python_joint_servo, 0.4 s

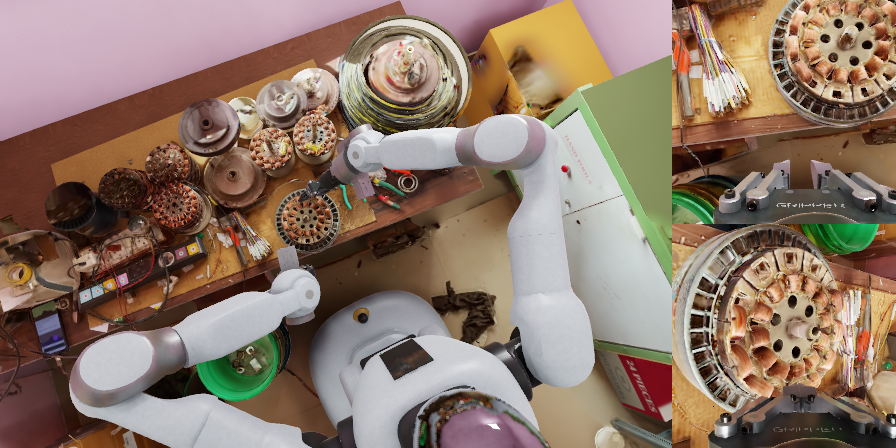R joints 27 70 -108 78 -17 24 4, 513 29 497, 6 65 -76, -2 76 65, 0. L joints -38 -52 107 -126 -150 2 -52, 342 120 526, 23 -4 -97, -22 -98 -1, 20. Camera 231 59 1735, 14 -7 -99, -44 -90 0
right.servo_j([0.472, 1.224, -1.894, 1.360, -0.296, 0.427, 0.066])
right.gripper.move(0.000)
left.servo_j([-0.661, -0.906, 1.872, -2.196, -2.609, 0.044, -0.901])
left.gripper.move(0.020)

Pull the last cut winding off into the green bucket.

right.servo_j([0.468, 1.226, -1.899, 1.360, -0.296, 0.422, 0.057])
left.servo_j([-0.592, -1.027, 1.719, -2.111, -2.664, -0.027, -0.996])
left.gripper.move(0.019)
